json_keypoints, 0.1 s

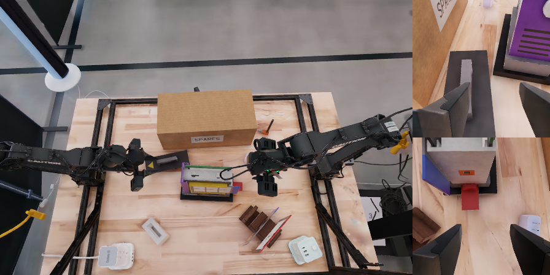R -36 -165 178, 6 38 -92, 99 -11 2, 43. L 21 199 109, 11 -83 -54, -99 -14 1, 43. Camera -291 9 1034, 41 -1 -91, -3 -100 -1
{"right": {"points": [-43.1, -210.1, 288.6, -67.0, -161.6, 177.0, -4.8, -168.2, 178.3]}, "left": {"points": [7.4, 298.9, 173.8, -10.6, 194.5, 109.3, 51.7, 203.3, 108.4]}}

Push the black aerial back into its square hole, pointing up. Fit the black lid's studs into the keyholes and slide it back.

{"right": {"points": [-33.9, -222.9, 281.7, -57.6, -170.7, 171.6, 5.8, -177.7, 173.1]}, "left": {"points": [16.0, 301.5, 165.6, 0.1, 197.9, 99.1, 62.8, 208.3, 98.3]}}
